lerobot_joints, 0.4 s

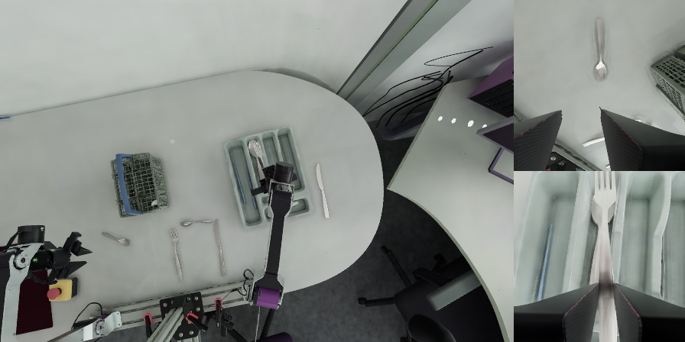R joints -21 110 84 -45 -11 -28, 410 -420 113, 35 6 -93, 16 -99 -1, 15. L joints -2 99 87 -89 14 -53, 265 244 181, -17 -24 -96, 81 -59 1, 34. Camera 348 -358 1094, 10 -2 -99, -20 -98 0
{"right_j1.pos": -21.3, "right_j2.pos": 109.7, "right_j3.pos": 83.6, "right_j4.pos": -45.3, "right_j5.pos": -10.8, "right_j6.pos": -28.4, "right_grip.pos": 17, "left_j1.pos": -1.5, "left_j2.pos": 98.8, "left_j3.pos": 87.4, "left_j4.pos": -88.6, "left_j5.pos": 14.1, "left_j6.pos": -53.4, "left_grip.pos": 38}

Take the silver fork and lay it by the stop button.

{"right_j1.pos": -17.9, "right_j2.pos": 99.3, "right_j3.pos": 71.3, "right_j4.pos": -43.1, "right_j5.pos": -12.5, "right_j6.pos": -30.3, "right_grip.pos": 0, "left_j1.pos": -1.5, "left_j2.pos": 98.8, "left_j3.pos": 87.4, "left_j4.pos": -88.6, "left_j5.pos": 14.1, "left_j6.pos": -53.4, "left_grip.pos": 38}
